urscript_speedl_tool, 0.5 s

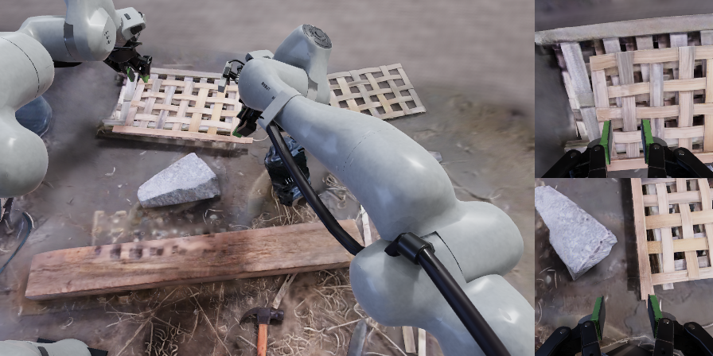R -74 782 573, -50 86 3, 15 5 99, 52. L -380 810 767, 6 99 16, 99 -3 -16, 36. Camera 950, 0 88 47, 100 0 0

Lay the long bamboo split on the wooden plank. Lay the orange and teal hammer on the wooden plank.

speedl(in_tool([-0.116, -0.197, -0.075, -0.20, -0.15, 0.65]), a=5) # right
rq_move(118) # right
speedl(in_tool([-0.232, 0.177, -0.028, 0.00, -0.11, -0.03]), a=5) # left
rq_move(136) # left
